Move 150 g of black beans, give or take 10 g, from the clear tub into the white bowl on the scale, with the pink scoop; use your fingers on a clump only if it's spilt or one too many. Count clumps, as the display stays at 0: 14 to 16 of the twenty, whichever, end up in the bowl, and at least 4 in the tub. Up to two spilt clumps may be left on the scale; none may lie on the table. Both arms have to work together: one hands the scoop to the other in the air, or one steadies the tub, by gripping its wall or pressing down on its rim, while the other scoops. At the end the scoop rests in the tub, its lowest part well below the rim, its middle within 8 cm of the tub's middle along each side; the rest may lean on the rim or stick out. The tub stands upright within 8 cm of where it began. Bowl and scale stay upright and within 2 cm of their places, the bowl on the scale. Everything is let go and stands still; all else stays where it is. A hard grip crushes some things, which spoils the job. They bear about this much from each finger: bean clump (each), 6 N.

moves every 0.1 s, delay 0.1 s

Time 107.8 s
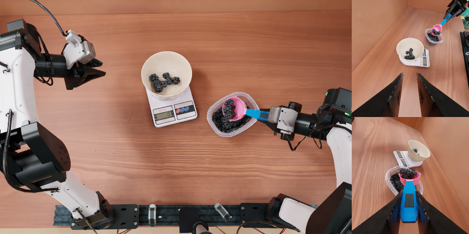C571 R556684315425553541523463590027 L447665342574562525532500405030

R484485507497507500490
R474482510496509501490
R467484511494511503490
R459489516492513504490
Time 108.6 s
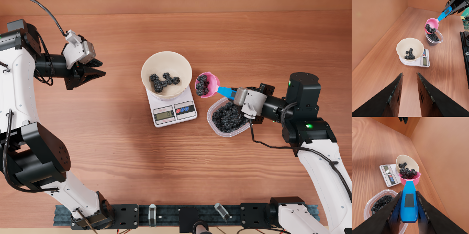C571 R529669327428544554531451581027 L447665342574562525532500405030

R453518534492521503490
R455520535494520500490
R455518535497519498490
R462514532502515492490
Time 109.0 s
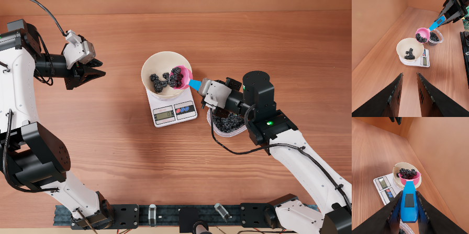C571 R509675333432546558539456581027 L447665342574562525532500405030

R468512528505512487490
R480511521507508480490
R487510516507506475490
R493506512510505470490
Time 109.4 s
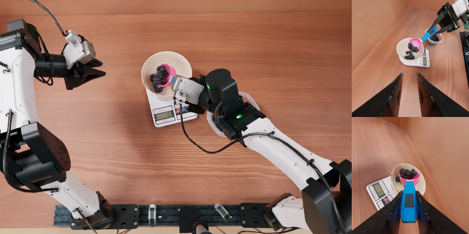C571 R499680337442555560535450579027 L447665342574562525532500405030

R494500511512504468490
R495497510514504466490
R497495510515504465490
R499495510515504464490
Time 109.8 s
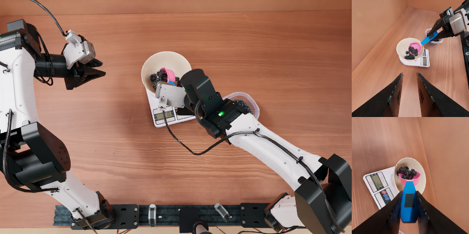C571 R495681335460567563515437576027 L447665342574562525532500405030

R500496510515504464490
R499496510515504463490
R497496509515504463490
R494495509515504463490
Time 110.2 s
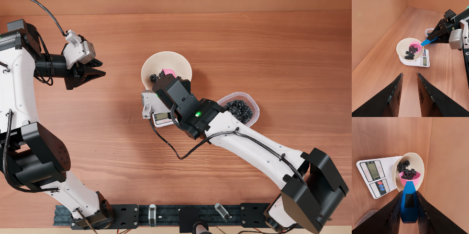C571 R492682334483571568490430570027 L447665342574562525532500405030

R492494508516504464490
R491495507516504465490
R491496506515503466490
R494495507513502472490
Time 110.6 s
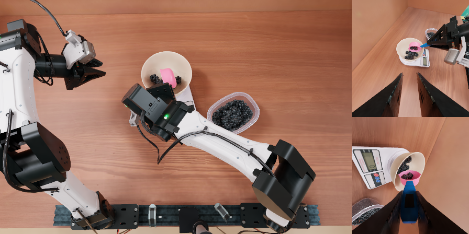C571 R486683333505567574465432564027 L447665342574562525532500405030

R496493507511501478490
R505486510508501486490
R511482511506501492490
R522475514504501496490
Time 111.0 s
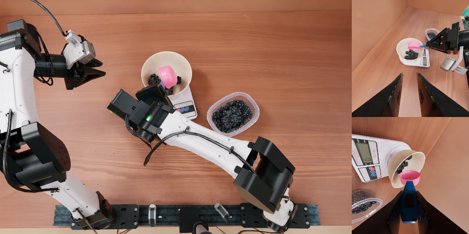C571 R485681334513563577456434561027 L447665342574562525532500405030

R531466517503501499490
R545460513501502500490
R552462504499501499490
R557475487495499493490
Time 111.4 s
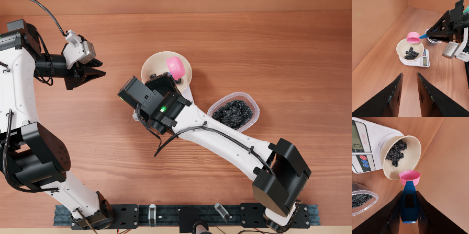C571 R496671337512563577459433561027 L447665342574562525532500405030

R560486475492498488490
R562494469490497485490
R562497468489497484490
R562502469487497483490
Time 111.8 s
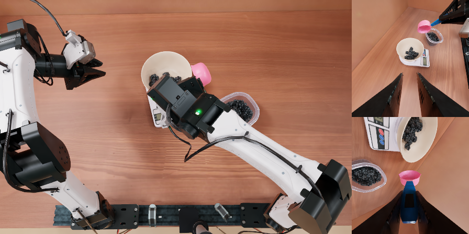C571 R515667327517571569450446568027 L447665342574562525532500405030

R560507470486496482490
R553515475486496483490
R547520479485496483490
R536520487489498486490
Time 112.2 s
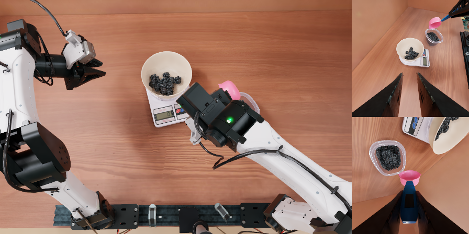C571 R532671317526578557442466574027 L447665342574562525532500405030

R527518492492499488490
R517510496496499492490
R512504499499499493490
R510500500500500495490
